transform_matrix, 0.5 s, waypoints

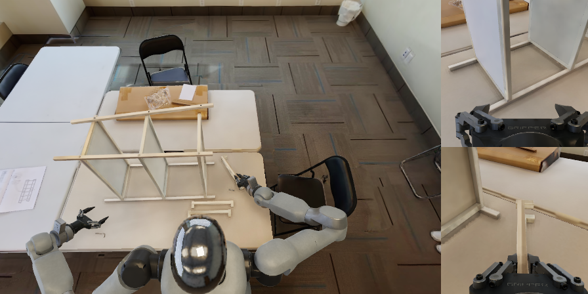R 553 -156 65, 71 42 -57, 52 -86 2, 16. L 298 576 150, 69 -42 -59, -51 -86 2, 102. Camera -97 -46 1387, 55 -1 -84, -1 -100 1
right matrix: 0.477 0.515 0.712 0.553 0.303 -0.857 0.417 -0.156 0.825 0.017 -0.565 0.065; gripper: 0.016
left matrix: 0.516 -0.509 0.689 0.298 -0.290 -0.860 -0.419 0.576 0.806 0.017 -0.592 0.150; gripper: 0.102

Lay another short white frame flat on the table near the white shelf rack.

right matrix: 0.192 0.869 0.455 0.359 0.522 -0.483 0.702 -0.144 0.831 0.103 -0.547 0.073; gripper: 0.000
